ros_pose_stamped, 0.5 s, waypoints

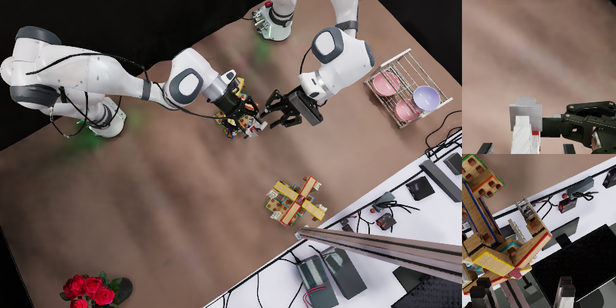R 502 -3 414, 81 30 -50, -2 87 50, 60. L 523 37 477, -13 -74 -66, -81 -30 50, 48. Camera 724 -233 1329, -19 12 -97, 53 85 0
right_pose: {position: {x: 0.5020, y: -0.0033, z: 0.4135}, orientation: {x: 0.108, y: 0.860, z: 0.233, w: 0.442}}
right_gripper: {position: 0.0604}
left_pose: {position: {x: 0.5233, y: 0.0375, z: 0.4770}, orientation: {x: 0.796, y: -0.441, z: 0.137, w: 0.392}}
left_gripper: {position: 0.0483}

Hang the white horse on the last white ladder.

right_pose: {position: {x: 0.5018, y: -0.0031, z: 0.4135}, orientation: {x: 0.110, y: 0.860, z: 0.231, w: 0.442}}
right_gripper: {position: 0.0208}
left_pose: {position: {x: 0.5282, y: 0.0239, z: 0.4639}, orientation: {x: 0.799, y: -0.442, z: 0.132, w: 0.386}}
left_gripper: {position: 0.0482}
